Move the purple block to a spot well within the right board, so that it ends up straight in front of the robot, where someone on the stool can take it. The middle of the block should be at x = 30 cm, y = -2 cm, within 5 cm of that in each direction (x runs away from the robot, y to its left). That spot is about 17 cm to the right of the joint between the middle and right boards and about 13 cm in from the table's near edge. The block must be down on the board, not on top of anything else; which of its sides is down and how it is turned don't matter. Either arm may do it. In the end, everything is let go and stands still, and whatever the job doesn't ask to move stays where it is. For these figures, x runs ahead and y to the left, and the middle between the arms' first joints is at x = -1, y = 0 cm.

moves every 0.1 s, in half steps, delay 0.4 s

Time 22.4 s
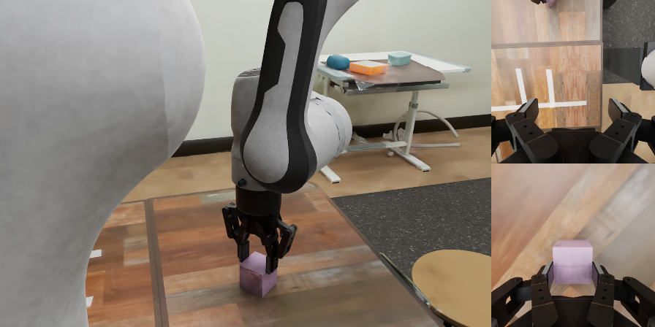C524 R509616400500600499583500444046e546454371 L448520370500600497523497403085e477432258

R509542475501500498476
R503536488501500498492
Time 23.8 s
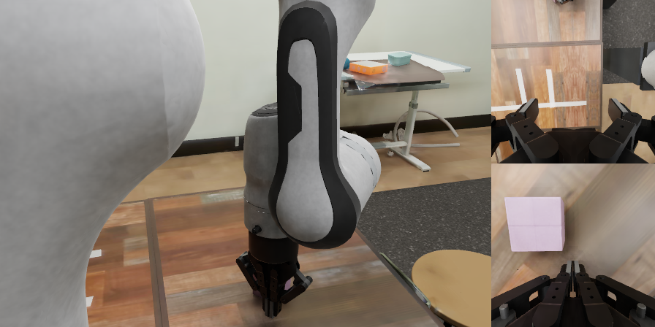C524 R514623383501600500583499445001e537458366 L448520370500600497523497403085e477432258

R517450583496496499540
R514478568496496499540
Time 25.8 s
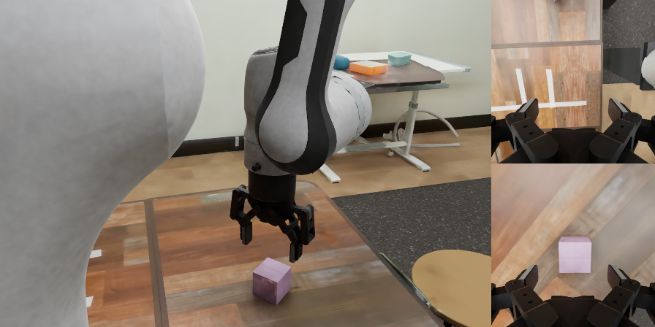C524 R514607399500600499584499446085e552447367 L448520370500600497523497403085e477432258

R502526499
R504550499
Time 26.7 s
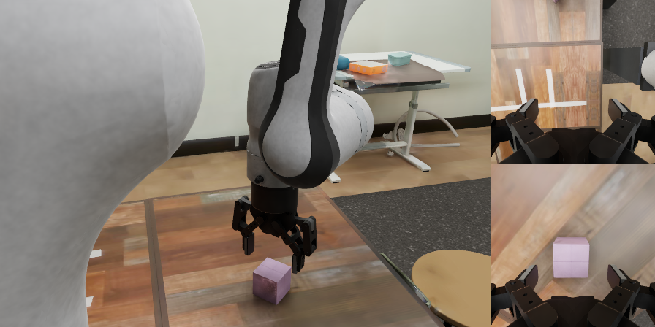C524 R515613398500600498584499446085e550451371 L448520370500600497523497403085e477432258

R493528509
R493526509
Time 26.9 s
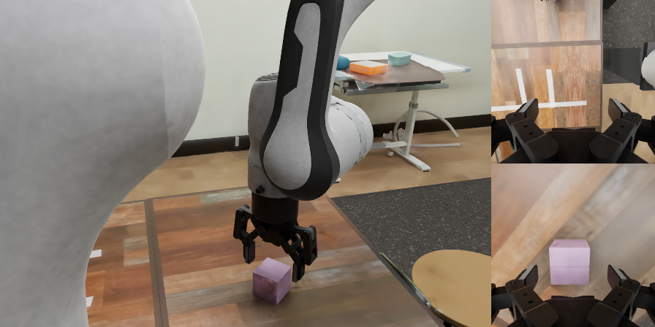C524 R515617398500600498584499446085e548454373 L448520370500600497523497403085e477432258

R496526507
R496526505
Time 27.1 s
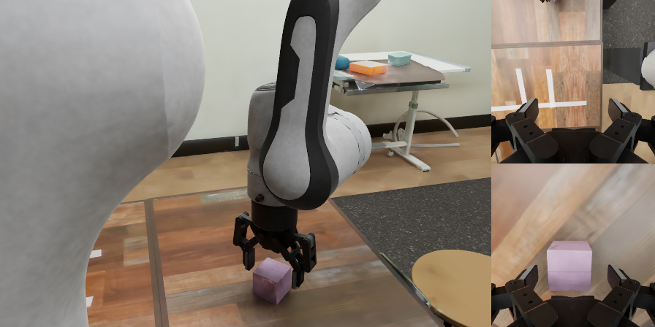C524 R515620398500600497584498446085e546457374 L448520370500600497523497403085e477432258

R496522505506502500460
R496520505506502500460
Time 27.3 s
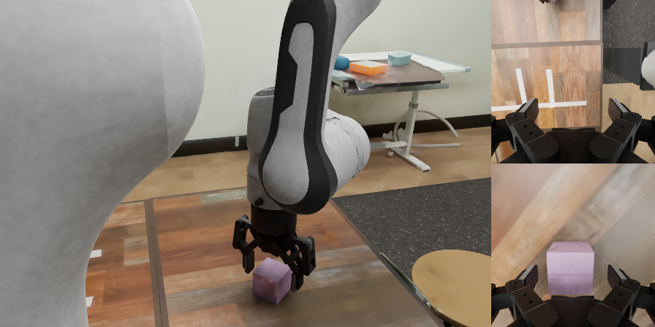C524 R515622398500600497584498446085e545458375 L448520370500600497523497403085e477432258

R496514505504502499460
R496510505504502499460
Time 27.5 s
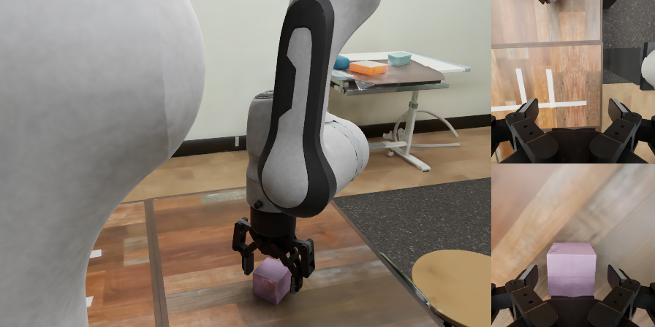C524 R514623398500600498584499446085e545459375 L448520370500600497523497403085e477432258

R496508507504504501460
R498508506504504499460
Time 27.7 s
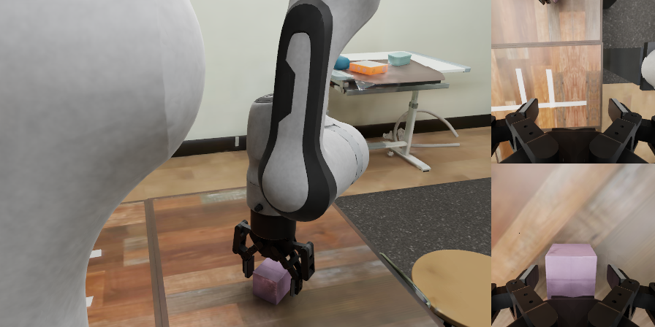C524 R514624398500600498584499446076e544460376 L448520370500600497523497403085e477432258

R498508506504504499460
R498508506504502501460
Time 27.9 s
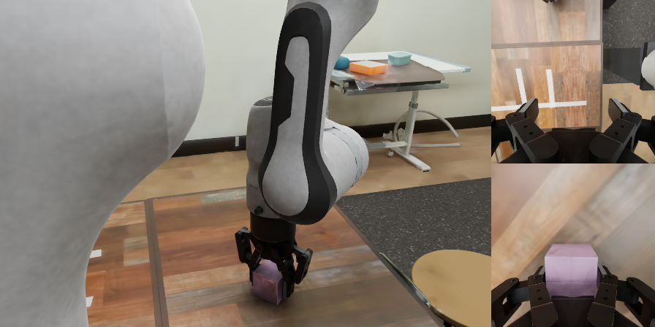C524 R514625398500600498585499447049e543461375 L448520370500600497523497403085e477432258

R499508504
R499508504
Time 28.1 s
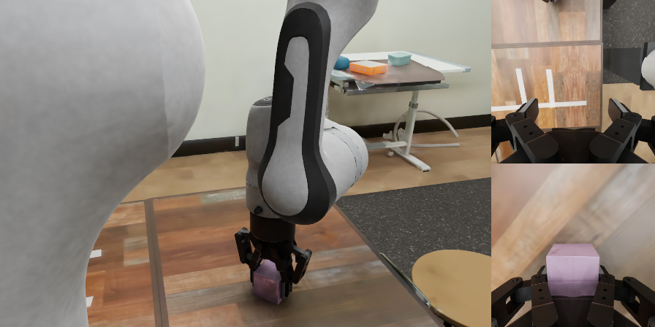C524 R514625398500600498585499447046e543461375 L448520370500600497523497403085e477432258

R499508504
R500488500
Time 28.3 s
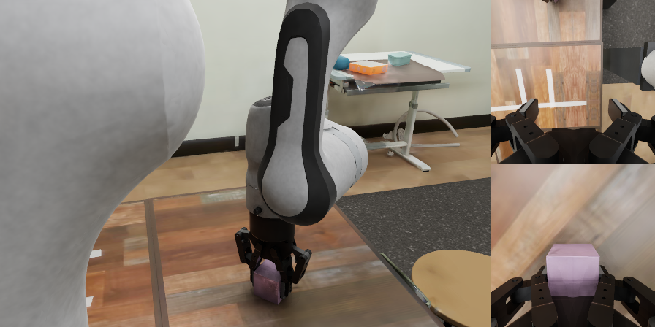C524 R514625398501600499584499446046e543461375 L448520370500600497523497403085e477432258

R501468498
R498442477
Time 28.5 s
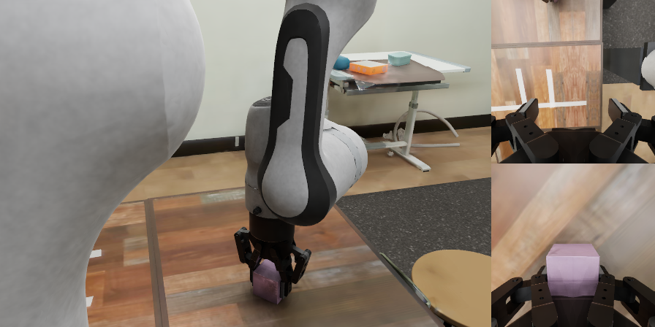C524 R514625399501600499584499446046e542461375 L448520370500600497523497403085e477432258

R496414455
R496416439
R500424425
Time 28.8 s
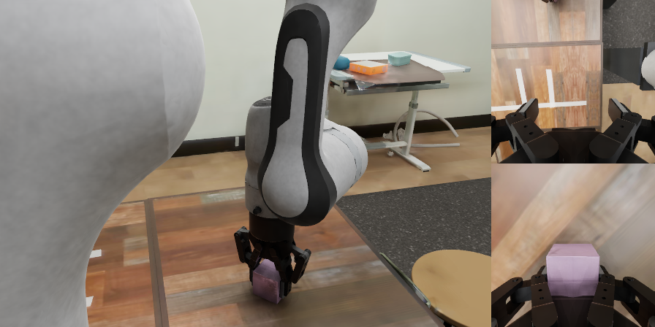C524 R514625399500600500584500446046e542461375 L448520370500600497523497403085e477432258

R504460416
R507494413
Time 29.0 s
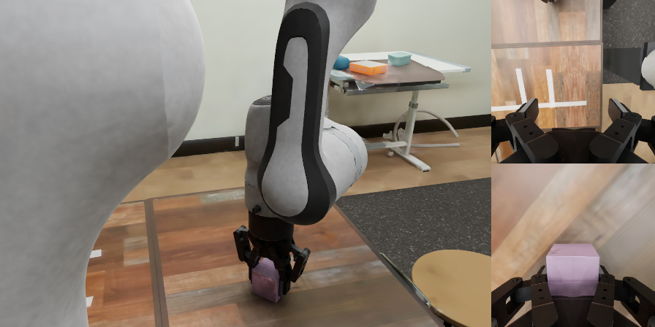C524 R513624399500600500584500446046e542460374 L448520370500600497523497403085e477432258

R511518430
R513530452
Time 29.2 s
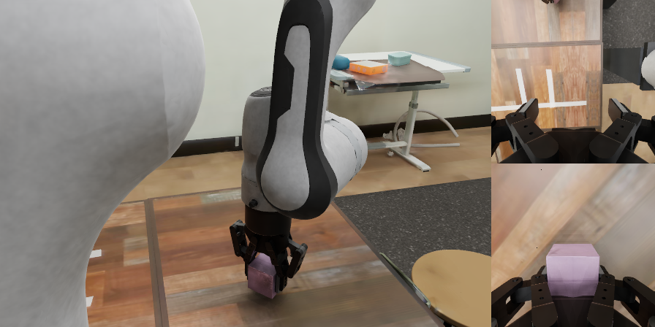C524 R511620396499600501584502446046e543457371 L448520370500600497523497403085e477432258

R514530473
R514528487
